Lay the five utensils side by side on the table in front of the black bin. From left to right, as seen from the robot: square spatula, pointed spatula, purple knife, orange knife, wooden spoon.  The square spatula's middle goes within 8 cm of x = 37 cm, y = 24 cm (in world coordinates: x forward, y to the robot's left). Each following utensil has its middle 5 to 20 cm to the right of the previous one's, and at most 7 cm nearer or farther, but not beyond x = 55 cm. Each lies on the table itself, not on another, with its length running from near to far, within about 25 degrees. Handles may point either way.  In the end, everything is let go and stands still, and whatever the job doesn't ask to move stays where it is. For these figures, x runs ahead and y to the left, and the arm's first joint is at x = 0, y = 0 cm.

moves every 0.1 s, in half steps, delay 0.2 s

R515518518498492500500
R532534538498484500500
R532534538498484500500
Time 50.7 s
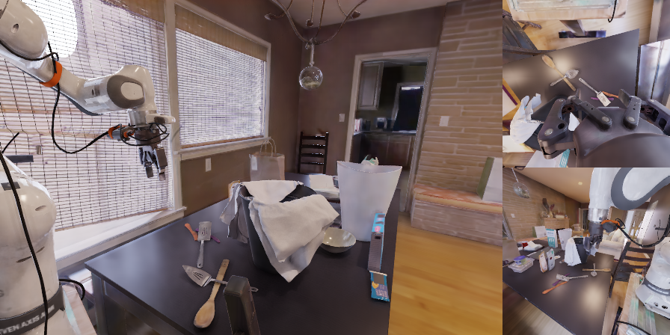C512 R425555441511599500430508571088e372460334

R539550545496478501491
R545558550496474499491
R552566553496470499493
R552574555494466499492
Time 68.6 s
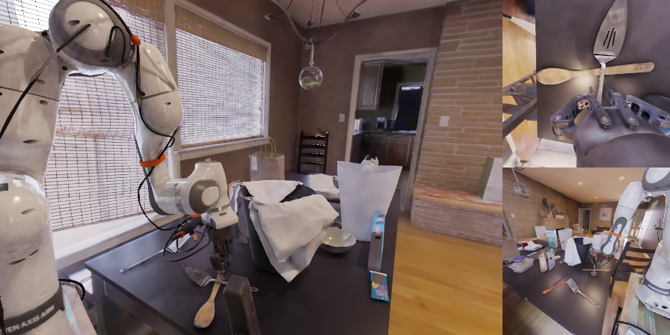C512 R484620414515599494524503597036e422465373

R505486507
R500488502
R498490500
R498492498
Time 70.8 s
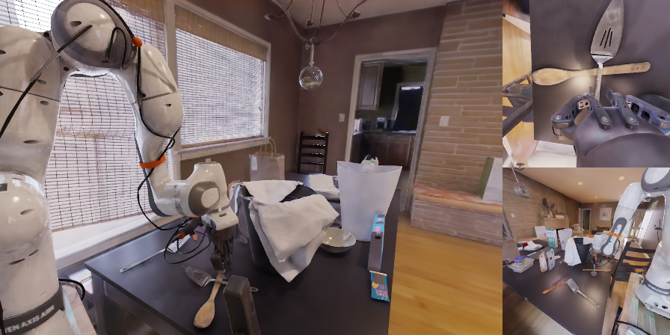C512 R484623414515599496523500597036e424467375

R522548511499502496495
R518534514499502496495
R514524514501502496489
R512518512501502496492
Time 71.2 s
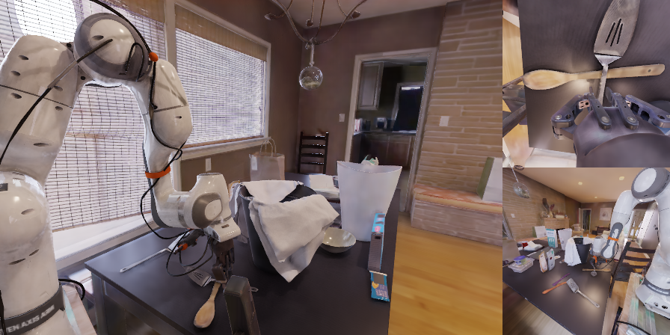C512 R486629414515599496523501597031e429470379

R512518511501502496486
R511518509499502496492
R509518509499502496485
R505516507500502498492
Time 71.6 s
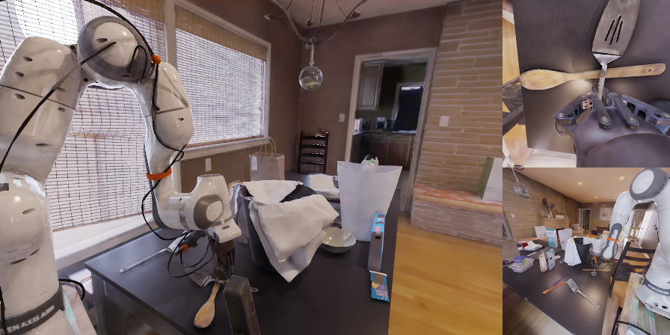C512 R487630415516599496523500597015e429471380

R503512506500500500484
R500512502500500500484
R500502502500500500484
R498492502
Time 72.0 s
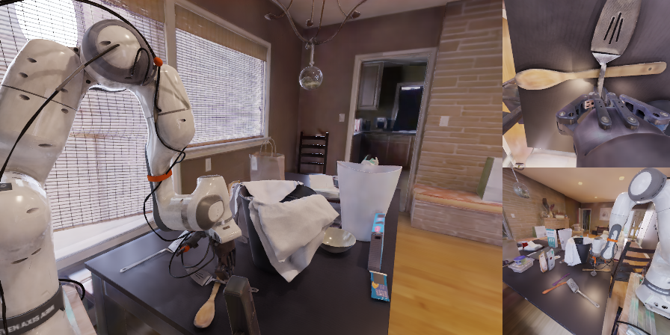C512 R487630415517598496523500597015e429472381

R494478503
R490462503
R486450504
R484440502
R486444498
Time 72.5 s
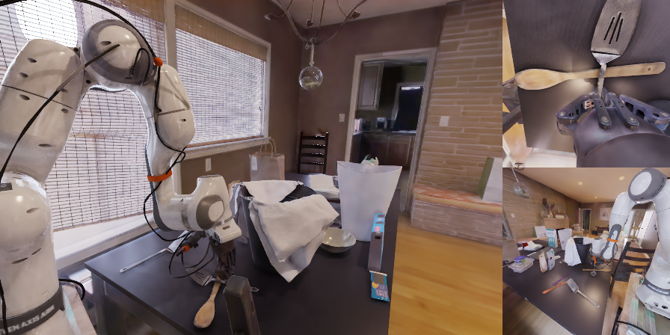C512 R487630416517598497523499597015e429472381

R485452492
R482462488
R482470486
R482472486
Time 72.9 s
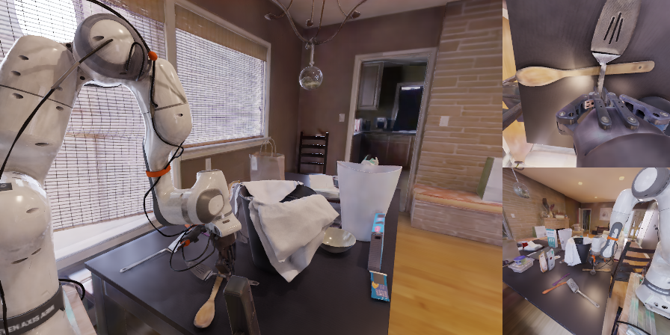C512 R487626418518598497522499597015e427470379

R484474488
R487472492
R493476495
R499482496
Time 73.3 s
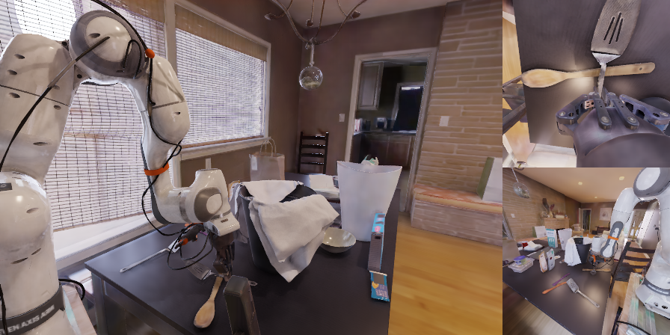C512 R485624416517598496524500597015e425468377

R501490496
hold
R502504502
R503508504
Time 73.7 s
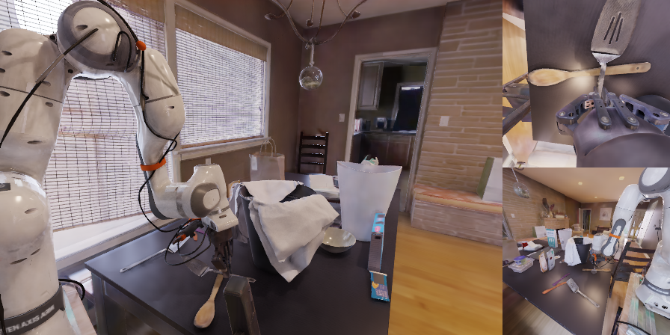C512 R485622415517598496523500597015e424467375

R503506504
R505506503
R505506503
R505506503
R505506503
R505506503
R505506503
R505504503
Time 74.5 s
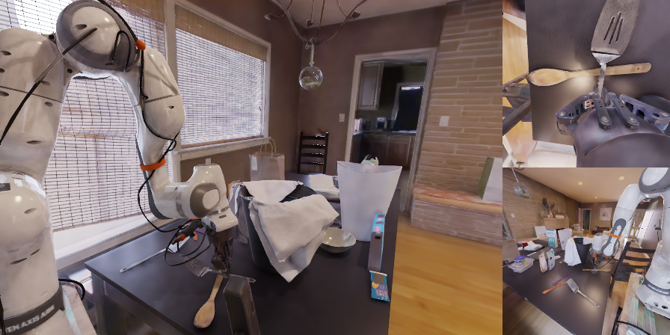C512 R485622415517599496523500597015e424467375

R503502504
hold
hold
hold
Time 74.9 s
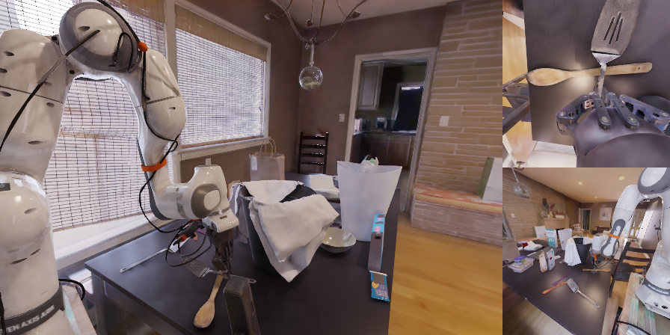C512 R485623416517599496523500597015e424467376

hold
R484476514502488500490
R470454528502474500490
R449446543502462500490
R434442550500456500490
R439454529498466500490
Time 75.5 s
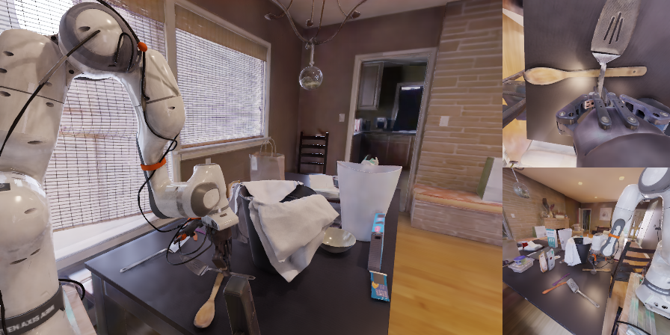C512 R483621421517599499513499599015e423466375

R435462525498462500490
R431468528496458501490
R424474535496452501490
R421476541498448500490
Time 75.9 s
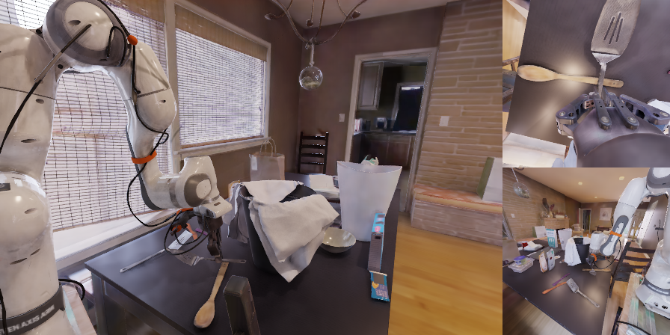C512 R475616429517598503493498600015e418464374

R419480544498446500490
R421482545498446500490
R424488547500446498490
R424494549500446498490
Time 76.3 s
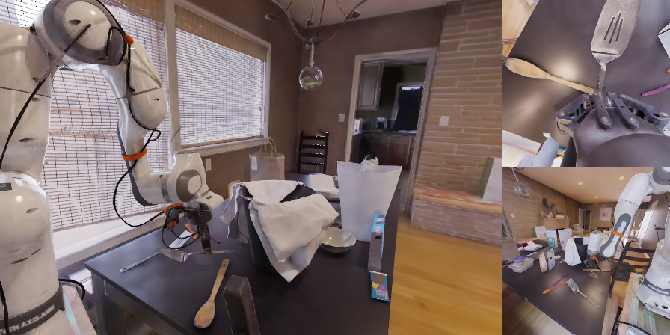C512 R464615438515599506466499594015e415463374

R426506549500446498490
R426518549500446498490
R448520533500460500490
R459538528500464500490
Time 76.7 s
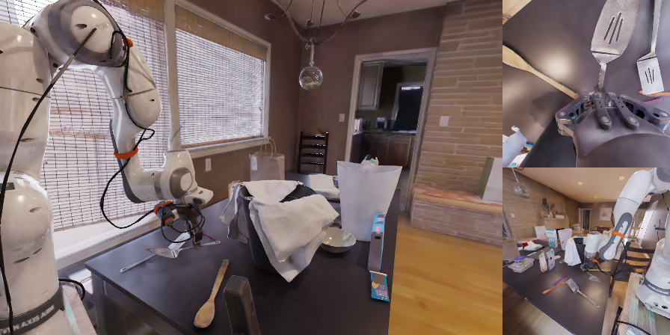C512 R453615446513599510442500582015e414463376

R471546526500466500490
R476552528502468498490
R483544523500476498490
R490542516500482498490
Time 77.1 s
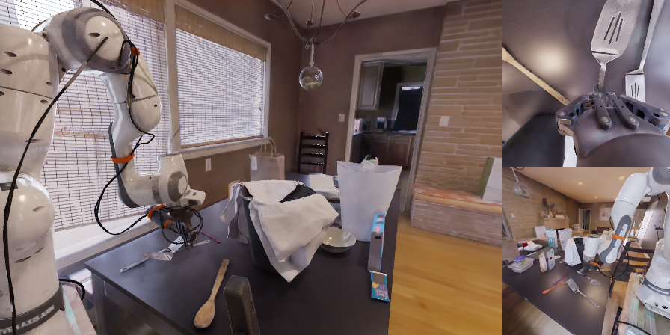C512 R446620450511599512429499570015e416466381

R496538513500490500490
R499532510502492500490
R499528508
R501526506
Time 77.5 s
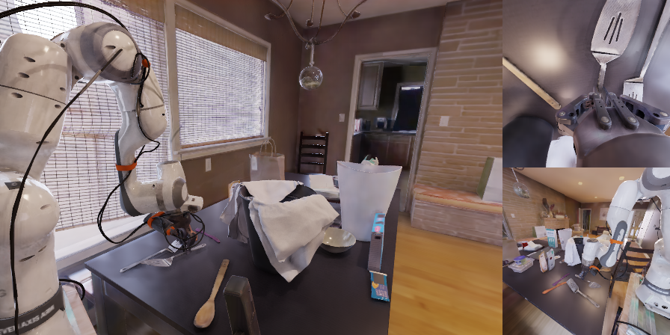C512 R444626452510599513423499564015e418469386

R499524504
R499522504
R499522504
R500516502
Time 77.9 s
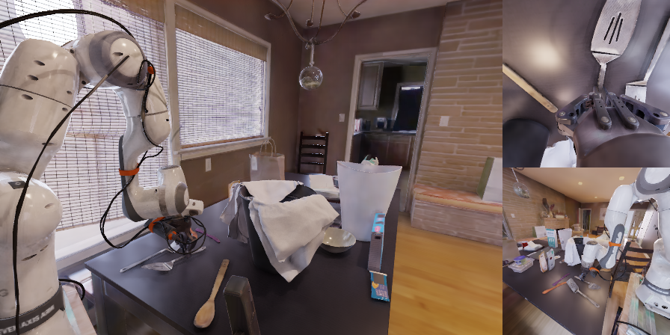C512 R444629453509599513422499563015e419471390

R502510502500502498520
R500508500500502498520
R500508500500502498520
R500508498500502500512
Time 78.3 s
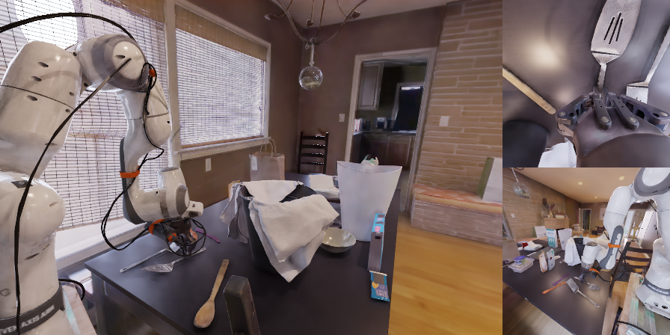C512 R444631453510599514422499563028e419473392

R500506498
R500504498
hold
hold
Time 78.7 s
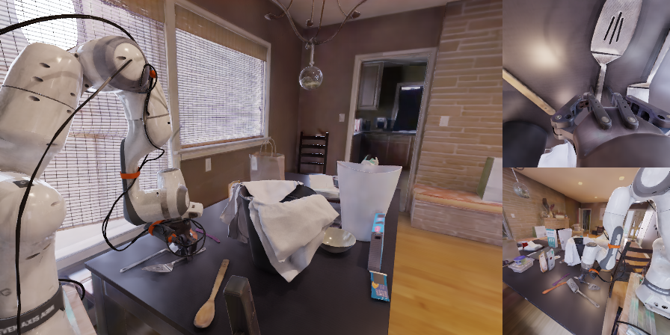C512 R444631453510599513422499563035e419473392

hold
hold
hold
hold
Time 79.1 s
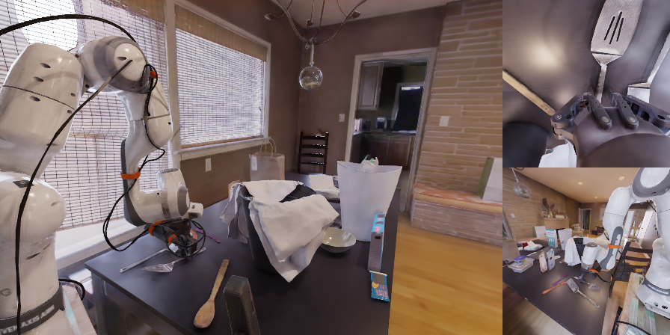C512 R444631453510599514423499563035e419473392

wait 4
R500478498
R497456496
R502434484
R507416467496500499500
R519420433492496499505
R526430408490492501506
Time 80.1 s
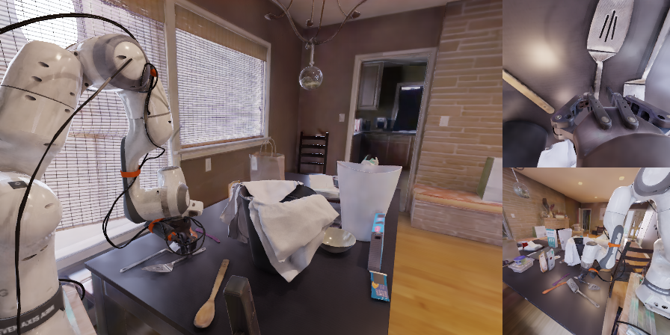C512 R444626454509599515423497564036e420470386

R520452414490492501505
R523468406490486501506
R523480404488482502506
R515486421490484501500
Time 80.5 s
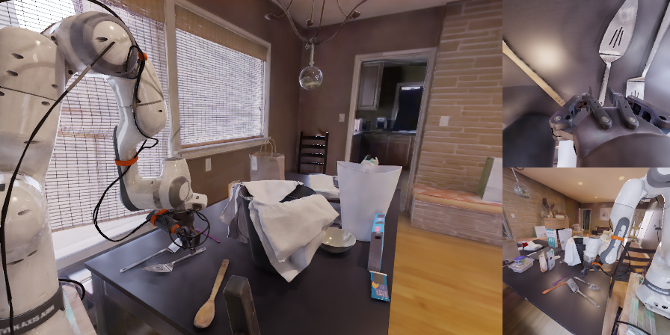C512 R449620444507599512421498562044e419465377

R521488416488480504505
R524488410488476504505
R523488418488478504500
R528488411488476502506
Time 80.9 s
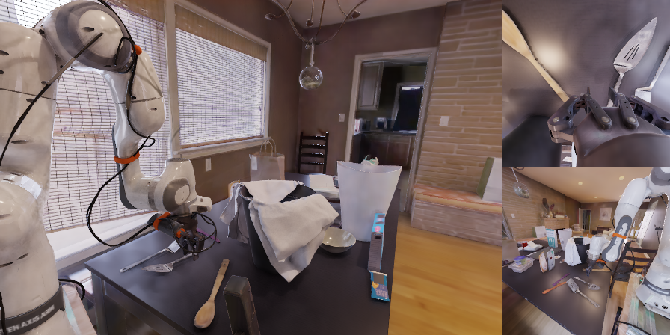C512 R452621436504599510417498556052e420464372

R527488405488474502506
R526486410488474502505
R527484403486472504505
R529482401486470504505
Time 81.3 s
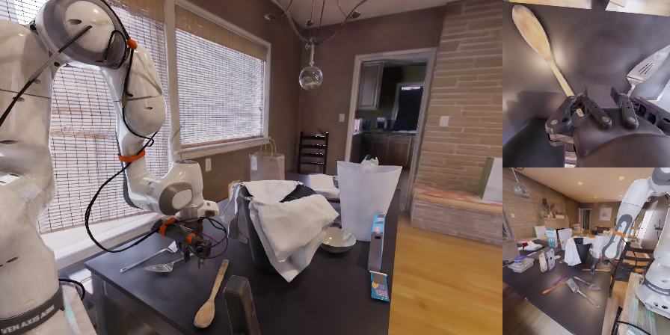C512 R458621424501600506412498547058e420463368

R531482401486470502505
R530478399486468502506
R530476397486468502506
R530474397488470502505
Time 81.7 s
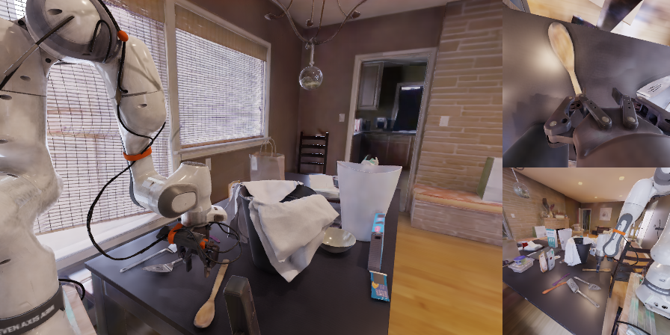C512 R463621412499600501406499535064e419462364

R531474401488472502500
R526474408490476501500
R519476419490478501500
R512476430492480499500
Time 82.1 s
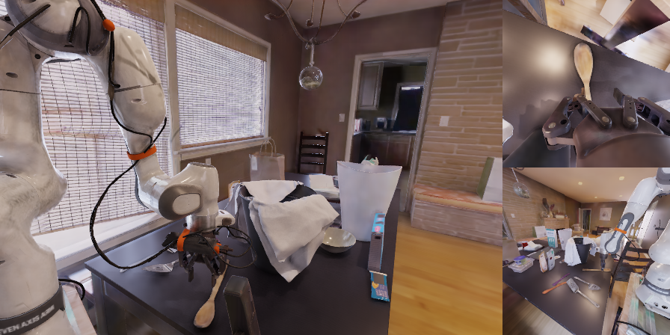C512 R469619399498600496403499523069e418461361

R507478447492484499500
R502484453494486499500
R500490460494488501500
R500494460496488501500
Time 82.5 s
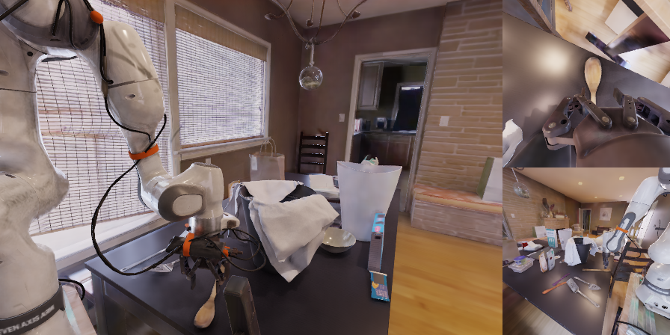C512 R472618393498600494401499517069e417460359

R501494462496490501500
R501496464496490501500
R502498467496490501500
R500500470498490500500
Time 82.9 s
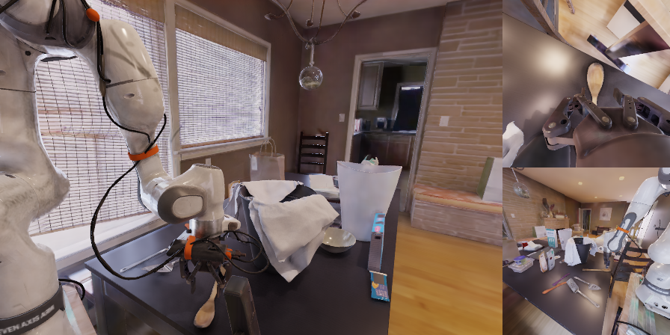C512 R473619389498600492401499514069e417460358

R499500476498492500500
R498498482498494500500
R496498486500494500500
R497498490
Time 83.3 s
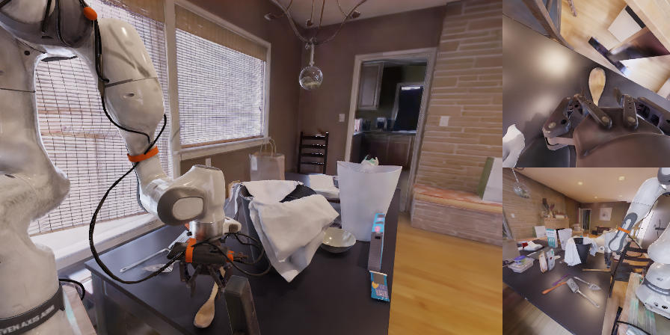C512 R474619386499600491401500512069e417460358

R495498491
R497498490
R497498492
R499496494
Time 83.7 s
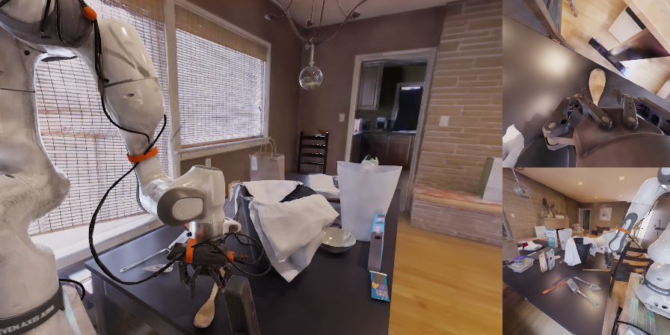C512 R473619386498600491401499511069e417460358

R499496496
R500494498
R500494500
R500494500
